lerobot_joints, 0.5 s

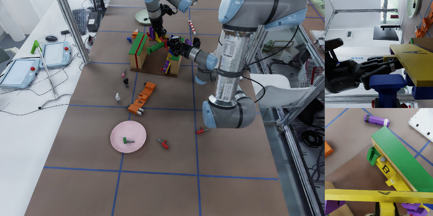R joints 35 -26 88 -129 118 195, 434 -13 234, -19 -16 -97, -64 76 0, 21. L joints -6 -112 -95 -193 -39 85, 391 89 273, 82 -58 -1, 0 1 -100, 26. Camera 377 1112 1026, 3 -58 -82, -100 -4 0
{"right_j1.pos": 35.4, "right_j2.pos": -26.0, "right_j3.pos": 88.2, "right_j4.pos": -129.1, "right_j5.pos": 118.4, "right_j6.pos": 195.2, "right_grip.pos": 24, "left_j1.pos": -6.2, "left_j2.pos": -112.4, "left_j3.pos": -95.1, "left_j4.pos": -193.5, "left_j5.pos": -39.0, "left_j6.pos": 84.8, "left_grip.pos": 29}

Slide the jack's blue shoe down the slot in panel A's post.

{"right_j1.pos": 35.2, "right_j2.pos": -26.5, "right_j3.pos": 88.1, "right_j4.pos": -128.5, "right_j5.pos": 118.3, "right_j6.pos": 195.5, "right_grip.pos": 0, "left_j1.pos": -6.2, "left_j2.pos": -112.7, "left_j3.pos": -93.8, "left_j4.pos": -194.5, "left_j5.pos": -39.1, "left_j6.pos": 84.8, "left_grip.pos": 0}
